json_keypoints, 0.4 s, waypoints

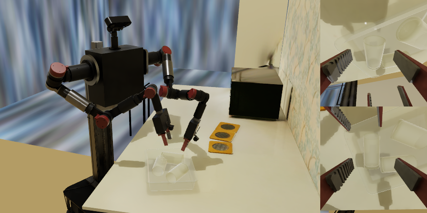R 439 26 146, 24 14 -96, 49 -87 0, 70. L 504 93 106, -18 -31 -93, 49 -85 19, 70. Base. Head 0 48. Camera 1477 -1072 890, -66 67 -34, 71 71 0
{"right": {"points": [409.6, 9.7, 261.4, 416.8, 65.7, 146.3, 460.9, -12.8, 146.1]}, "left": {"points": [526.0, 130.8, 217.8, 526.1, 55.0, 114.5, 482.0, 131.6, 97.4]}, "base": [0.0, 0.0, 0.000], "head": [0.000, 0.836]}

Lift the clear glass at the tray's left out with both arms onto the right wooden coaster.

{"right": {"points": [416.8, 28.5, 224.4, 422.6, 85.6, 109.9, 468.0, 7.9, 108.8]}, "left": {"points": [524.7, 129.7, 215.7, 524.5, 54.2, 112.2, 480.5, 130.9, 95.4]}, "base": [-0.3, 0.0, 0.001]}
